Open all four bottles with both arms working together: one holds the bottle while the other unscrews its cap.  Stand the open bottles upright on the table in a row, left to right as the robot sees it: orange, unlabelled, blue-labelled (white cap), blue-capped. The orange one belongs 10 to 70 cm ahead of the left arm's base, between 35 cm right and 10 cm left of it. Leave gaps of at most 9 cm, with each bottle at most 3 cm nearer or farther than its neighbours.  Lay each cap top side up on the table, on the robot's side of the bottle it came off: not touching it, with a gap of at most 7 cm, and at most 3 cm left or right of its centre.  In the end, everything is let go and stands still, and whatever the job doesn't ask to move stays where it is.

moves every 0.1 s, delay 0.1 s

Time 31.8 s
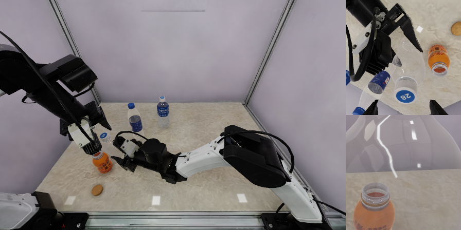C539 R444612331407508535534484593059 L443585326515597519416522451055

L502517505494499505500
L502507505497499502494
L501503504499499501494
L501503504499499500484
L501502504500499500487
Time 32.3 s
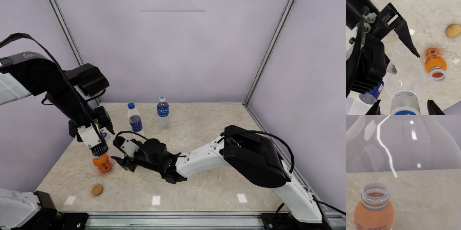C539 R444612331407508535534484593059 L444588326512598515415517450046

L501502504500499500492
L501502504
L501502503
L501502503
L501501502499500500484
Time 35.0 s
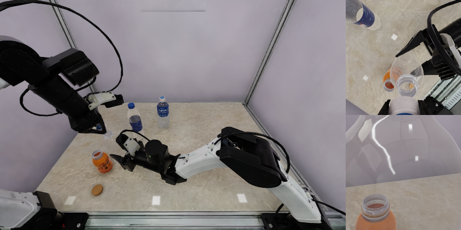C539 R444613331406500535535496593059 L443578328518596522560507420029

R502530496494500500490 L497495496
R502529496495500499490 L498498497
R502533496496500498490 L499497497
R502533497496500497490 L500497498
R502531496496500497490 L500496498
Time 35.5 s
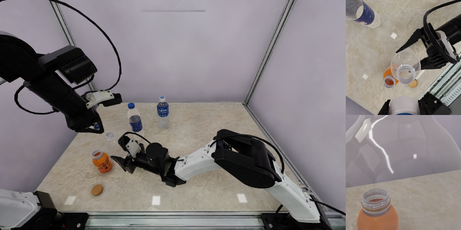C539 R444615331406500535535498593059 L442577327517597520560506420029

R502528496496500498514 L500497499
R502526496497500498507 L500498499
R502526496497500498505
R502527496497500497500
R502526497497500497500
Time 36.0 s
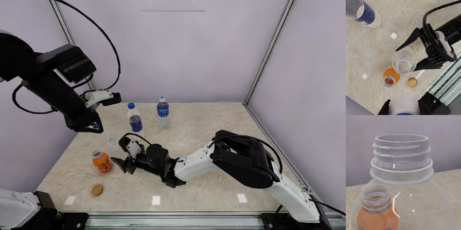C539 R443617331406500535535499594066 L442577327517596520561506421029

R502519498497500497500
R501508499
R501499500499500500528
R500497500500500501528
R500497500500500501519
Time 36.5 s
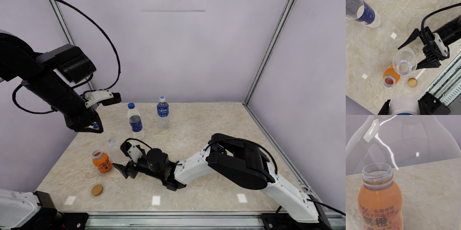C539 R444622330406504535535501594093 L442577327517596520561506421029

R500497500
R500497501
R500498500
R500498500
R500498500
R500498500
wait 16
R505497499500500499500 L504503500502506500490
R511496497500500498500 L507506499503512501490
R520490489500499497500 L508517491505524504490
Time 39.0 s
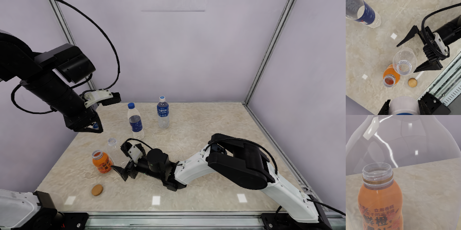C539 R446625329406506535535501594093 L442577326517596521559507420029

R525477482501497498500 L509525483506535506490
R534463484503496500500 L510535476507544509490
R541457489505495502500 L512538475509549509490
R550462514508496503500 L513542476510552510490
R555469536509498502500 L513544479511553510490
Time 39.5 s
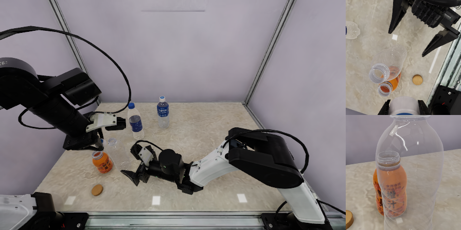C539 R460617322405509530531500595093 L445591315516597515514513402029

R555480563508504501500 L512545483511553510490
R552488575507509499500 L512546485511554510490
R545490573505510499500 L511546489509554510490
R540491568503511499500 L511547491508555511490
R538489567501510499500 L510547496506555511490
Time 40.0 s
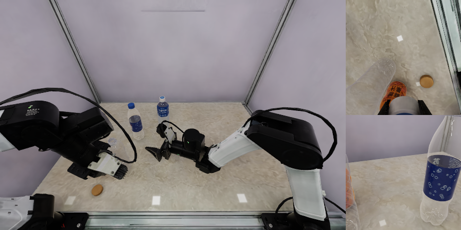C539 R479613348409507542542495591093 L447608307513598513457517411029

R538488570499510500500 L510548498505555512490
R534487573498508501500 L508551502502553512490
R530484576497506503500 L507553505500552512490
R522487569496502504500 L506551508499544510490
R516499561493498503500 L505549510498537508490
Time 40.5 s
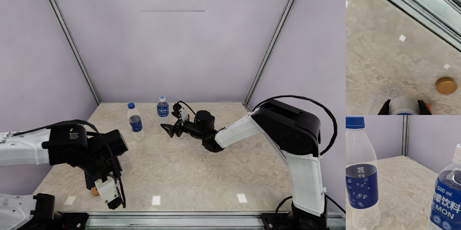C539 R495604379417501556556496583093 L449628306503600508410506457029

R509512545492497501500 L498538506498523506490
R506517532493497499500 L493528502498513504490
R502517517494497498500 L492521498499507503490
R500513510496498498500 L494519498499504502490
R500513508496498498500 L495518499499503502490
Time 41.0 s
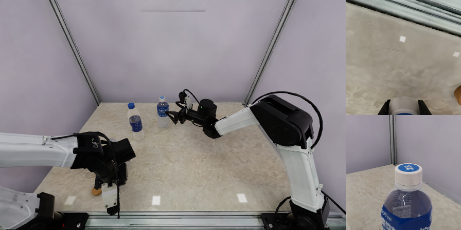C539 R498603390416500554554500584093 L448639307501600507404503473029

R501514508496499498500 L496518499499502503490
R501514509496500498500 L495515499498502503490
R502513510496500498500 L495513499498502503490
R502513509496501498500 L494510498498502503507
R502509505497501498500 L493508497498501503500
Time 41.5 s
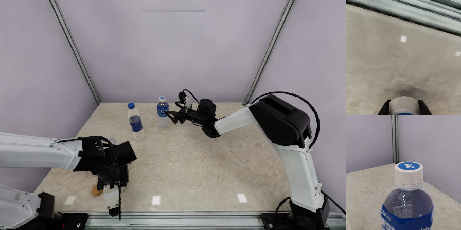C539 R498605391415502553553501585093 L449642308502600507403503474029

R500504502 L493507497498501503500
L492507496498501504500
R499498500 L493506497498501503500
R499498499 L495504498499501502514
L497501499499500501505
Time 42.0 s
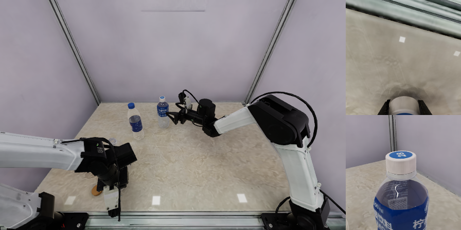C539 R498607392416504554554502584093 L447644307499600506403501475032

hold
L500499499500500500495
hold
hold
hold
L500499499500500500512
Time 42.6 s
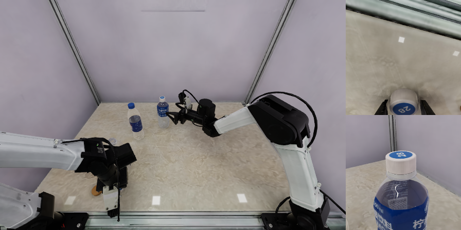C539 R498607392416504554554502584093 L447644307499600506403501475035

L500500499500500500512
L500500500500500500508
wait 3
L499491499
L498482498
L498471497
